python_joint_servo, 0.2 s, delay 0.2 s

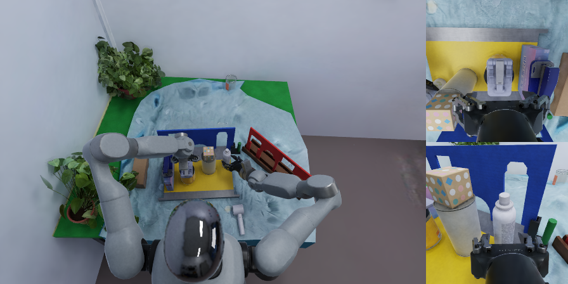R joints 15 45 -97 92 88 12 13, 607 -111 97, 71 49 -51, 57 -82 0, 64. L joints -56 -71 115 -99 -2 -11 43, 523 112 189, 26 3 -97, -10 99 0, 101. Camera -132 -40 1397, 55 1 -84, 2 -100 1
right.servo_j([0.268, 0.794, -1.697, 1.611, 1.542, 0.204, 0.231])
right.gripper.move(0.064)
left.servo_j([-0.974, -1.242, 2.011, -1.730, -0.036, -0.195, 0.743])
left.gripper.move(0.101)

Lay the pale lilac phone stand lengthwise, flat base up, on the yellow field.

right.servo_j([0.345, 0.648, -1.736, 1.775, 1.489, 0.178, 0.250])
right.gripper.move(0.065)
left.servo_j([-0.963, -1.236, 2.001, -1.727, -0.026, -0.195, 0.754])
left.gripper.move(0.102)
